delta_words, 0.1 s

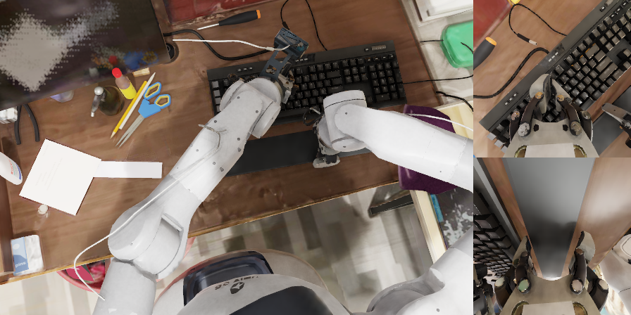R 200 1066 267, -1 100 7, 18 7 -98, 72. L 120 1022 430, 40 70 60, 83 1 -56, 0. Camera 1081, 0 98 22, 100 0 0

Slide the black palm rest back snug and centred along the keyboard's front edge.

R left 1 down 2 away 8 tipaway 0 close 18 L down 6 tipaway 0
